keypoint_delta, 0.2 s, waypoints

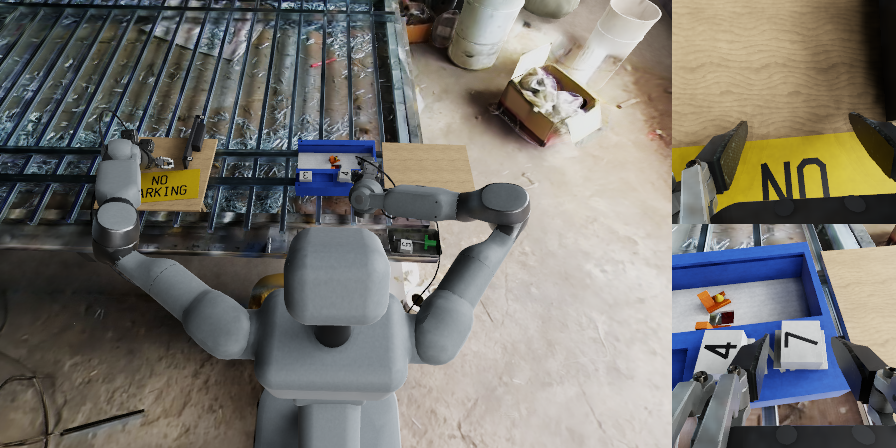R 131 1022 824, 10 64 76, 99 0 -13, 53. L -620 1089 887, -5 86 51, 99 -1 11, 80. Camera 1206, 2 86 51, 100 -3 0

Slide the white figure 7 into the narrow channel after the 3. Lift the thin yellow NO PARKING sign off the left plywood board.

R503515509506500499497500500 L496511500501502499492501495
